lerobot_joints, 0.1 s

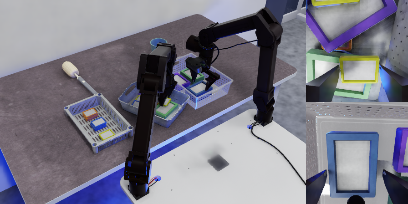R joints 17 96 65 -57 -6 -75, 279 -203 60, -2 12 -99, 100 3 -2, 80. L joints -47 135 114 -71 0 -76, 303 -26 33, -1 1 -100, 48 -88 -2, 57. Camera -592 658 955, 63 -44 -64, -57 -82 0
{"right_j1.pos": 17.0, "right_j2.pos": 95.8, "right_j3.pos": 65.3, "right_j4.pos": -57.2, "right_j5.pos": -6.5, "right_j6.pos": -74.9, "right_grip.pos": 88, "left_j1.pos": -47.5, "left_j2.pos": 134.6, "left_j3.pos": 113.8, "left_j4.pos": -70.7, "left_j5.pos": 0.0, "left_j6.pos": -76.1, "left_grip.pos": 63}

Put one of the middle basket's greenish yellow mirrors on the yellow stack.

{"right_j1.pos": 21.2, "right_j2.pos": 96.0, "right_j3.pos": 70.0, "right_j4.pos": -61.6, "right_j5.pos": -5.5, "right_j6.pos": -72.2, "right_grip.pos": 89, "left_j1.pos": -47.0, "left_j2.pos": 132.6, "left_j3.pos": 116.3, "left_j4.pos": -74.7, "left_j5.pos": 0.3, "left_j6.pos": -75.2, "left_grip.pos": 55}
